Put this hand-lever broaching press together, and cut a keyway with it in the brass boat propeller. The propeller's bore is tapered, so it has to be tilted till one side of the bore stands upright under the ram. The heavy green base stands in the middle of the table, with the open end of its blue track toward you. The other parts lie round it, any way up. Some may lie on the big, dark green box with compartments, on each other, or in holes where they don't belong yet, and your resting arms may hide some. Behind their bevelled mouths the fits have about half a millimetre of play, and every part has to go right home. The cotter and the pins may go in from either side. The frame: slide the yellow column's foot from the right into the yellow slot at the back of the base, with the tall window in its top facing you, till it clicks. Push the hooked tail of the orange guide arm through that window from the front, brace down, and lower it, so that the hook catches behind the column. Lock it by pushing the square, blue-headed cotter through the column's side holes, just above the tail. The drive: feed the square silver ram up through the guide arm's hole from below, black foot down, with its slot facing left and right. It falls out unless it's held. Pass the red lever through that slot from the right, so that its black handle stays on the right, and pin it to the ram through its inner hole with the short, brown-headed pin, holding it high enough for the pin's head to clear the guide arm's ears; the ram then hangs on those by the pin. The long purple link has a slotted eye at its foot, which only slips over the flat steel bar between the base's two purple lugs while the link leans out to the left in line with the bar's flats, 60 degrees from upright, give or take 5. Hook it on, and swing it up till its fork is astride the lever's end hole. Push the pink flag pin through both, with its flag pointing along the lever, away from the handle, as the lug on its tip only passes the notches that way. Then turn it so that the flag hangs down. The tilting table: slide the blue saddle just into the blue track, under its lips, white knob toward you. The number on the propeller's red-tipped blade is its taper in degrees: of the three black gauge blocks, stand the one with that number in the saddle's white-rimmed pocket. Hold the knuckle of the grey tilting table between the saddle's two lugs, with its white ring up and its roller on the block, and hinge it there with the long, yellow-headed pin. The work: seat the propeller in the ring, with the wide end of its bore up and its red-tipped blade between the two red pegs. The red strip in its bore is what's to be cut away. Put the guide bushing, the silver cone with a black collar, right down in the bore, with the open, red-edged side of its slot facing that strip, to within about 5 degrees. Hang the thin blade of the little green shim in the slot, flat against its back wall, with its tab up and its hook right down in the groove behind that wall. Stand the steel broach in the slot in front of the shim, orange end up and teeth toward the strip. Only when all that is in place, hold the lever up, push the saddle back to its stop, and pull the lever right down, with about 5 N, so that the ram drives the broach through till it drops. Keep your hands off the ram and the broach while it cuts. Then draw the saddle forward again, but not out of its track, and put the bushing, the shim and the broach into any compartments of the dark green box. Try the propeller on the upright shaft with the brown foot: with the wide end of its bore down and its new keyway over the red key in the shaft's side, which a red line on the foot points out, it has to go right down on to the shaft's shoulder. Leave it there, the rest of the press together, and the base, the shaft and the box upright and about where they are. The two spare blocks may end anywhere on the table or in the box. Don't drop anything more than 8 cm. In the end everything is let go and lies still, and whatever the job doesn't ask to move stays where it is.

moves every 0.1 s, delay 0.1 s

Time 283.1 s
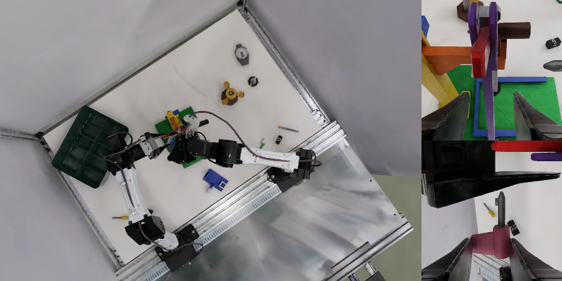C585 R462784260416554510554580527034 L458803272586522545547499412038

L508501506
L509502506
L508501506
L505500505
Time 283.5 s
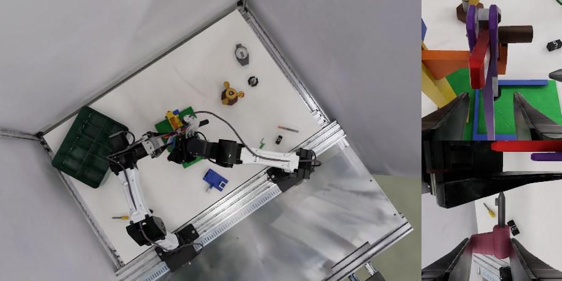C585 R462784260416554510554580527034 L460804273586522545547499412038

L502499504
L501499502
L502499501
L502499501
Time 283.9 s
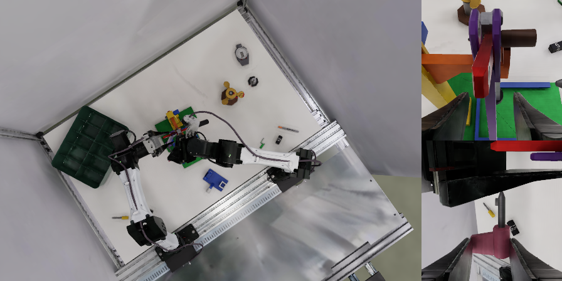C585 R463784260416554510554579527034 L461804274586521546547500412038

hold
L502499500
L502499500
L502499500
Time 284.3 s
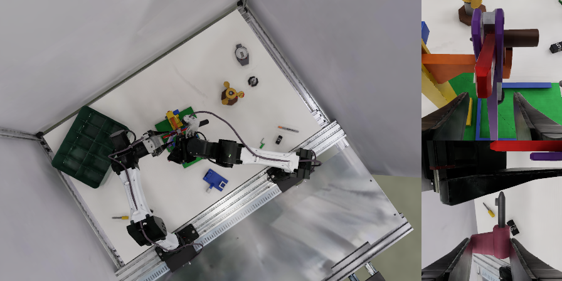C585 R463784260416554510555579527034 L461804274586521546547500412038

L502498500
hold
hold
hold
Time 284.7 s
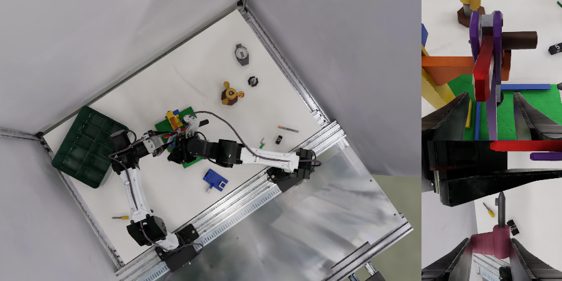C585 R463784260416554510555579527034 L461804274587520545546500411038

hold
hold
L499500500500500500462
L499500500500500500462
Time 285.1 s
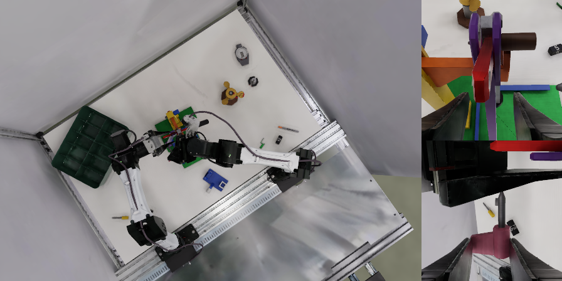C585 R463784260416554510555579527034 L461804274587520545546500411032

L499500500500500500474
L500501499499500500492
L500500499499500500492
L500500499499500500492
L500500499
L500500499
L499500500
hold
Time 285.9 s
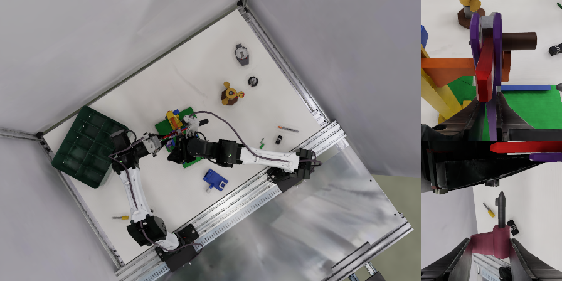C585 R463784260416554510555579527034 L461804274587520545546500411009

L496498500501500499492
L494497500502500499492
L491496499503499497492
L490496499503499495492
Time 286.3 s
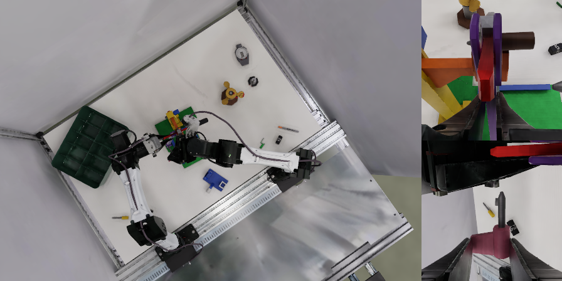C585 R463784260416554510555579527034 L461804274587520545546501411009

L488496498504499494492
L487496496504499493492
L488497495504499492492
L490499494504500490492
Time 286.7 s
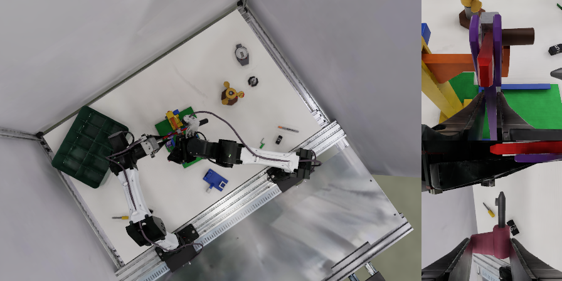C585 R463784260416554510555579527034 L459803273587518546547501412009

L493500496503500492492
L496500497502501493492
L498501498502501495492
L498500499501501495492
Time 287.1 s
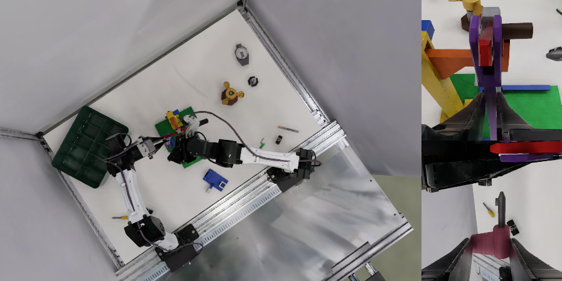C585 R463784260416554510555579527034 L458803272587514547547501412009

L498500500501501495492
L498500501501500495492
L498500501501500496492
L500501501501501497492
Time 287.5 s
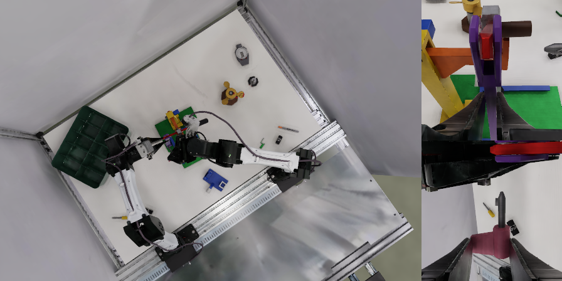C585 R463784260416554510555579527034 L457803272587512547547501412009

L502501500
L502501500
hold
L502500501
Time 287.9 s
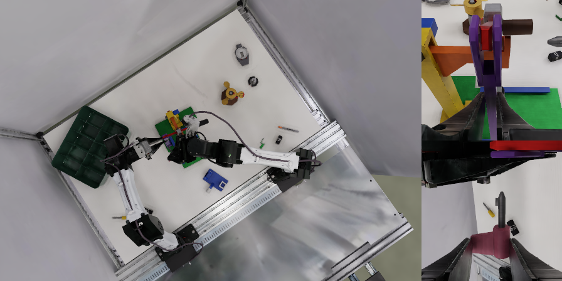C585 R463784260416554510555579527034 L456803272588510547548500412009

L502501501
L502500501
hold
hold
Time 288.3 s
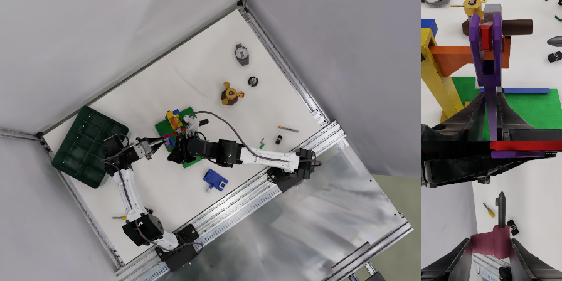C585 R463784260416554510555579527034 L456803272588509547547500412009

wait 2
R502502499500500498490
R503505499500500497490
R503505499500500497490
R501503503
R499501506500501498490
R498500507
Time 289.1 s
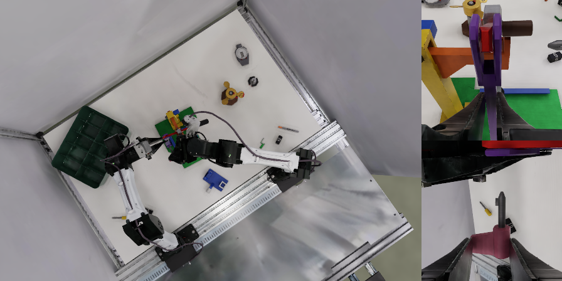C585 R463785260418556510556578527034 L456803272588509547547500412009

R495498508501501500490
R492496507
R491493507
R489490507501501502490
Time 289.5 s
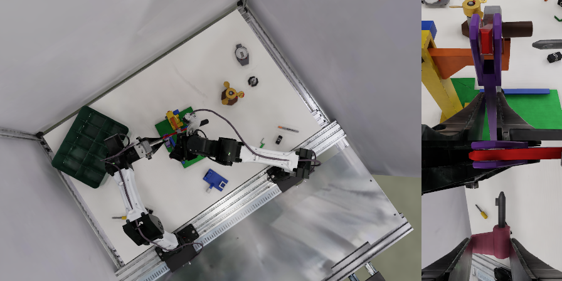C585 R464787263419557512558577526034 L457803272588509547547500412009

R489489507501501503490
R489489507501501503490
R491491506
R492491504
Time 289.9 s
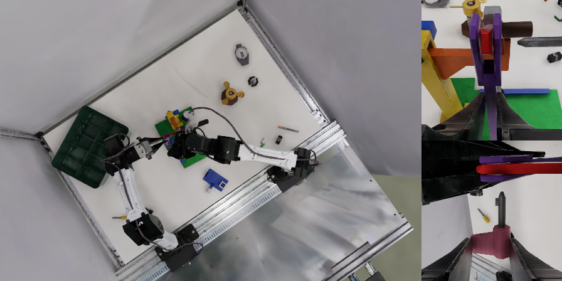C585 R462786265418556513558578526034 L457803272588509547547500412009

R493492502
R494492502
R494493502
R494493501
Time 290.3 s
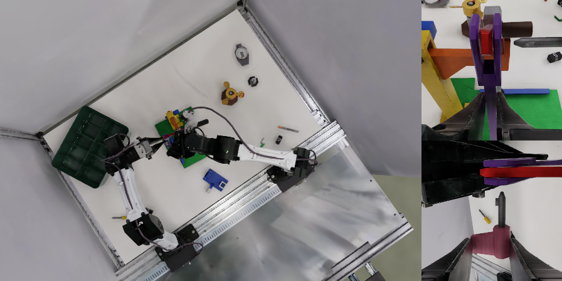C585 R462785265418556513557578526034 L457803272588509547547501412009

R495494501
R497497500
R499499501
hold
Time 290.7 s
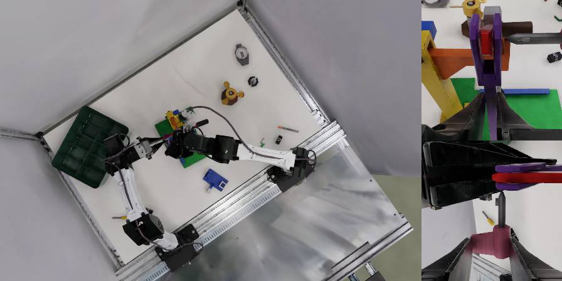C585 R460783265417555513556578526034 L457803272588509547547501412009

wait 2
R501499497500500501490
R502498495500501502490
R504499493
R506499493
R507499491
R509498491500500502490
R509495492500499502490
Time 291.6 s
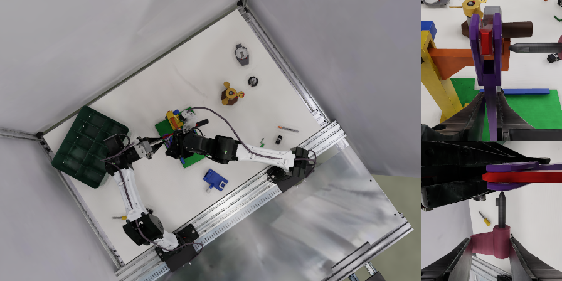C585 R461786265418556513558577526034 L457803272588509547547501412009

R508493494
R506493495
R506494495
R506494495
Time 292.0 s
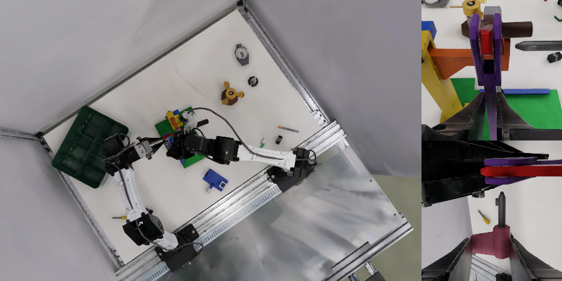C585 R461786264418556513558577526034 L457803272588509547547501412009

R506494495
R506494495
R505494495
R502495496
R499498497
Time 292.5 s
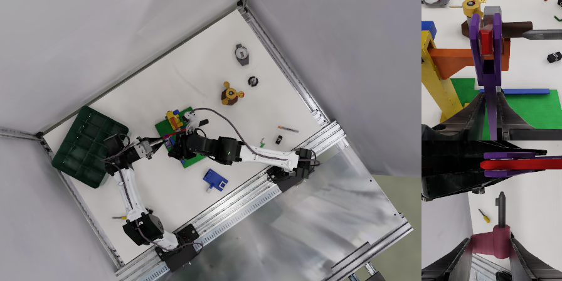C585 R463784264418555513557578527034 L457803272588509547547501412009

R498501498
R498503499
R499503499
R499502500
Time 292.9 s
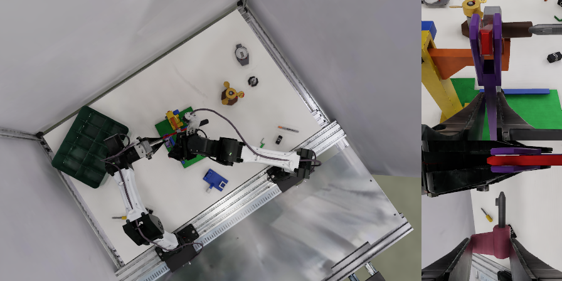C585 R463783263417554513556579527034 L457803272588509547547500412009

R499502500
R499502500
R499502500
R499502500
R499502500
R499502500
hold
R499502500
R499502500
R499502500
R499502500
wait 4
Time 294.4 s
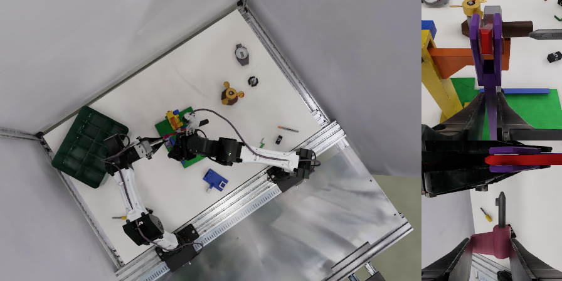C585 R463784263417555513556578527034 L457803272588509547547500412009

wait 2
R498498502
R496496504500499501490
R495496505
R495494507
R496490510
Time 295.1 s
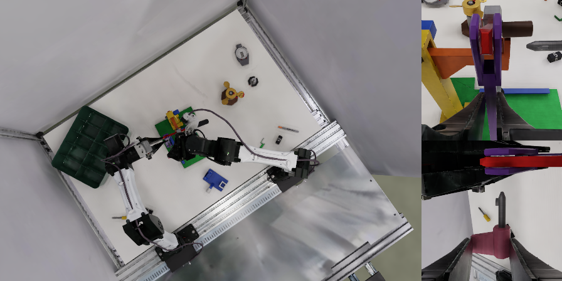C585 R462786263418556512557578527034 L457803272588509547547500412009

R497489512
R499491511
R501495510502500501490
R501495507
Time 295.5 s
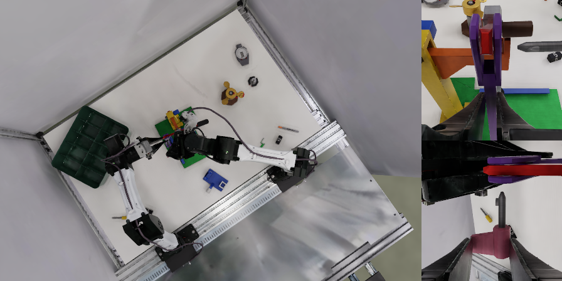C585 R461785265418555512556578526034 L457803272588509547547500412009

R501495506
R501495505
R501495506
R501495505
R501495505
R500495503
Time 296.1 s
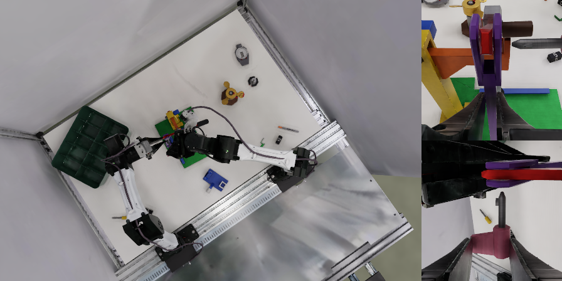C585 R461785265418555512556578527034 L457803272588509547547500412009

R500495502
R500496501
hold
hold
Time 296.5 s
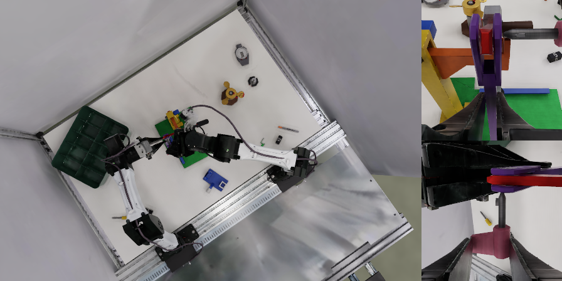C585 R461784266417554513556578528034 L457803272588509547547500412009

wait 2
R500501498500501500490
R500501497501502501490
R500501497
R500501497
R500501497
R500501497
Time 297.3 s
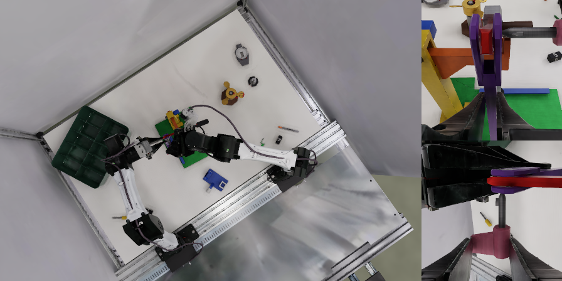C585 R461784267417554513556578528034 L457803272588509547547500412009

R501501497
R501501498
R502499500
R501495500
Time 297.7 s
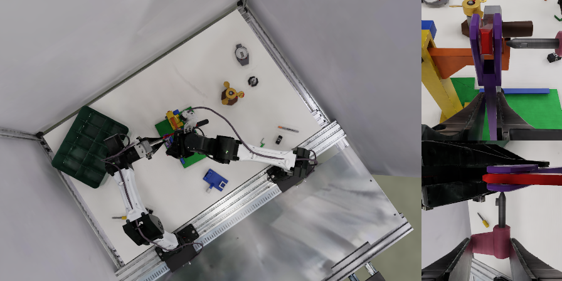C585 R461786266417555514556578529034 L457803272588509547547500412009

R501494500
R501495500
hold
hold
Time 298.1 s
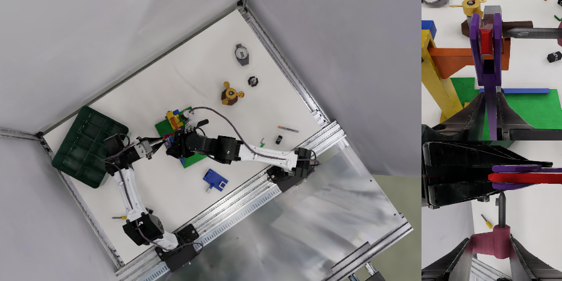C585 R461784266416553515555579528034 L457803272588509547547500412009

R500502500
R500502500
R500502500
R500502500
R500502500
R500502500
R500502500
R500502500
R500502500
R500502500
R500502500
R500502500
R500502500
R500502502
R500502504
R500502504
R500501504
R500502503
R500502503
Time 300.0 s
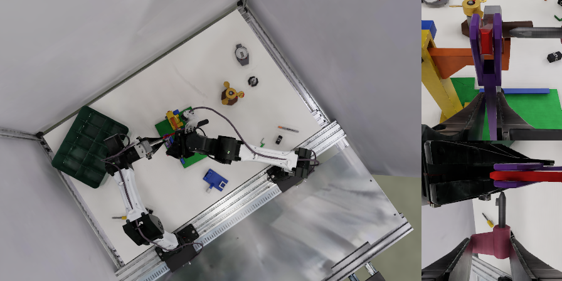C585 R461784265416553514555579528034 L457803272588509547547500412009

R500502504
R500502504
R500501503
R499501502
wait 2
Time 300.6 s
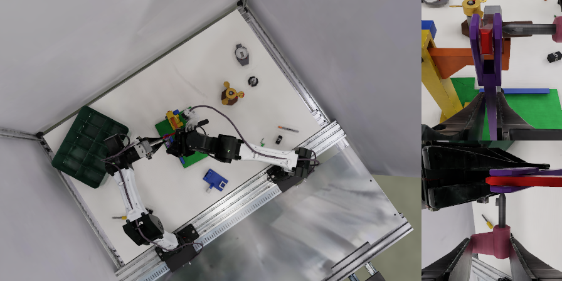C585 R462784267417553515555579527034 L457803272588509547547500412009

hold
hold
R499497500
R499496500
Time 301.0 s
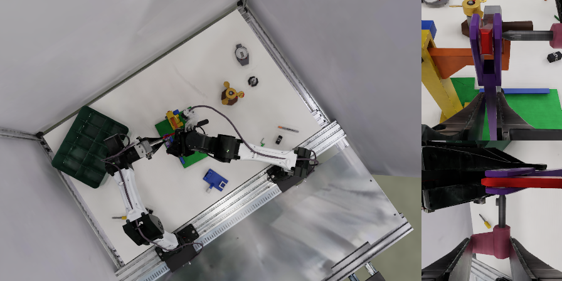C585 R462785267417554515556578527034 L457803272588509547547500412009

R500497500
hold
hold
hold
